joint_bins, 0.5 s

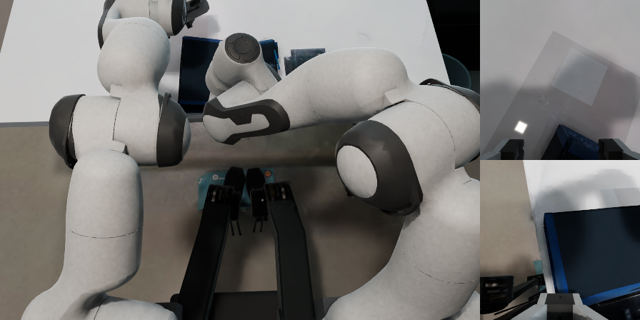R joints 4 26 26 -120 -14 161 4, 555 74 97, 23 24 -95, 96 -22 17, 0. L joints -10 51 8 -71 -9 132 17, 789 180 85, 18 -4 -98, 45 -89 11, 57. Camera -18 29 986, 40 -1 -91, -3 -100 0

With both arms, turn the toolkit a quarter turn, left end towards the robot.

133 132 127 129 120 134 123 0 128 128 128 128 128 129 128 197
